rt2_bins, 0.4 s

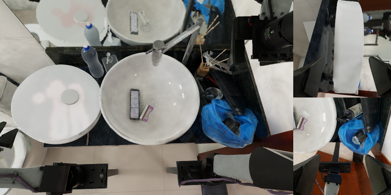R 272 -278 428, 41 1 -91, 1 -100 0, 84. L 185 531 109, 97 -23 -11, 8 -14 99, 87. Camera 20 0 811, 37 -3 -93, -3 -100 2

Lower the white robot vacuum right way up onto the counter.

0 128 128 128 128 128 128 7 120 133 130 129 129 135 0
